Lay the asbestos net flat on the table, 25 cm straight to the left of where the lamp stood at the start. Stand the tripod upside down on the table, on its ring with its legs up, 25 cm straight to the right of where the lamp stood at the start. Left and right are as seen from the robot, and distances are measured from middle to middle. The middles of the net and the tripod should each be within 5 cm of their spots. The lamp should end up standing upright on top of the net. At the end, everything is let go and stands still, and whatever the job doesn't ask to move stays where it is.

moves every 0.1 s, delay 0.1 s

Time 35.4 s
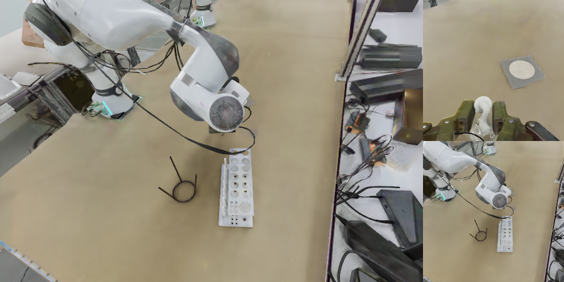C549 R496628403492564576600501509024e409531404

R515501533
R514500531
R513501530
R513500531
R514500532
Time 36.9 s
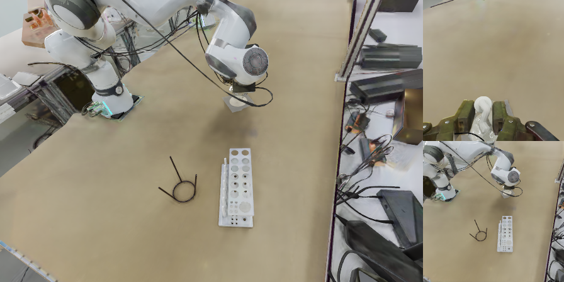C549 R517631450492565576600501509024e419527417

R503511504
R502509501
R500509498
R500509498
R501508499
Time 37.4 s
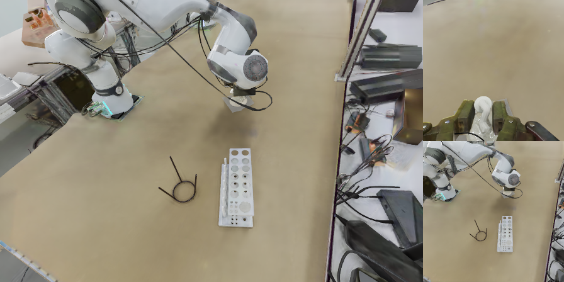C549 R517635452493564576600501509024e420529416

R501508499
R501508499
R500506499
R500503499
R500502499
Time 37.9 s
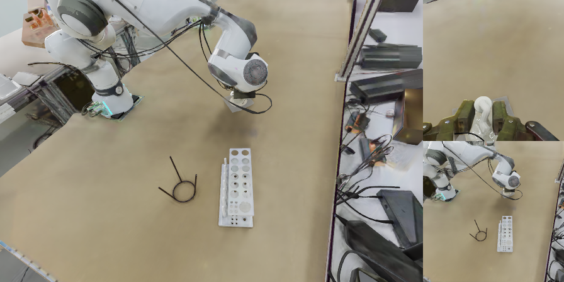C549 R517637452492564576600501509024e421530416

R500502499
R500502499
R500502499
R500502499
R500502499
R500502499
R500502499499500500516
R500502499499500500516
R500502499499500500516
R500499502501500500511
R500498501501500500505
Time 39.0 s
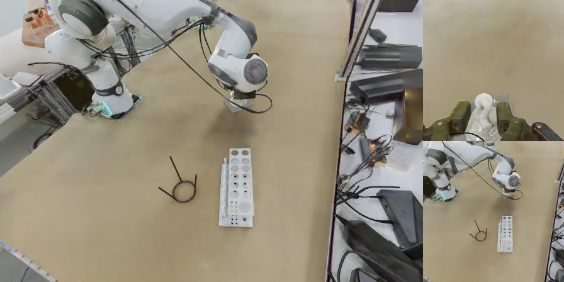C549 R517638451492566575600501509037e421530416

hold
hold
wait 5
R501489493500500500506
R502478486500500500506
R502465477500500500515
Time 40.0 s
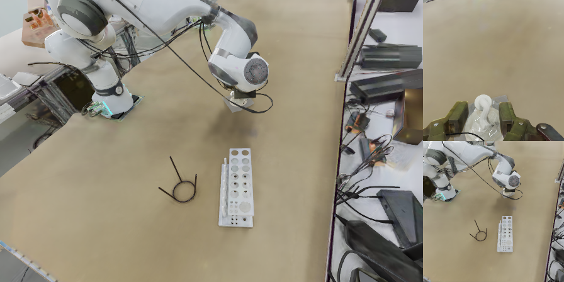C549 R518634449493565576600501509046e420530416

R501462474499500500510
R501466477499500501516
R501470481500499501509
R501485491500499500508
R500497497
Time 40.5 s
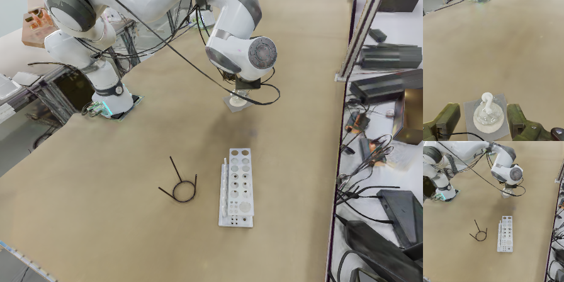C549 R519618438492565576600501509062e417527415

R499504502
R501502500
hold
hold
hold
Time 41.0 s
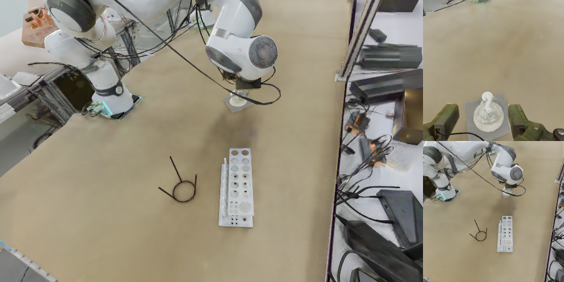C549 R519618438492565576600501509063e417527415

hold
hold
hold
hold
hold
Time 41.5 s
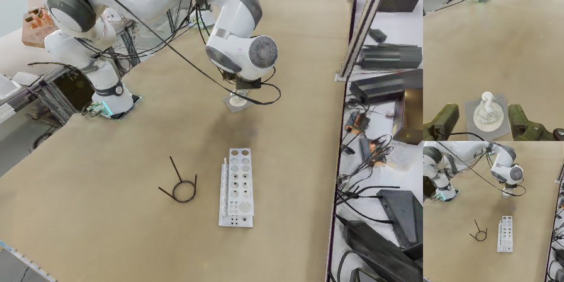C549 R519618438492565575600501509063e417527415

hold
hold
hold
hold
hold
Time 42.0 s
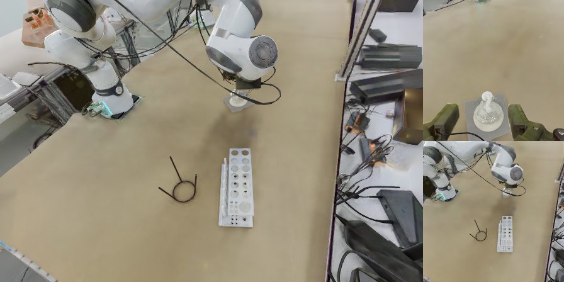C549 R519618438492565575600501509063e417527415

done
